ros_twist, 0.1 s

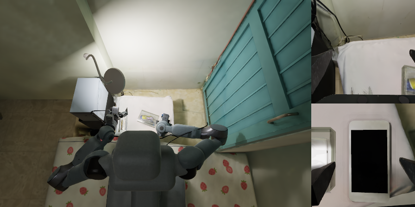R 337 -140 66, 34 -10 -94, -29 -96 0, 89. L 425 202 234, 81 -13 -56, -15 -99 2, 101. Camera -13 -50 1416, 37 -1 -93, -1 -100 1

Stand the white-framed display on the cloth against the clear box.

right_twist: {linear: {x: -0.005, y: -0.016, z: -0.017}, angular: {x: 0.03, y: 0.00, z: -0.18}}
right_gripper: {position: 0.090}
left_twist: {linear: {x: 0.000, y: 0.000, z: 0.000}, angular: {x: 0.00, y: 0.00, z: 0.00}}
left_gripper: {position: 0.101}
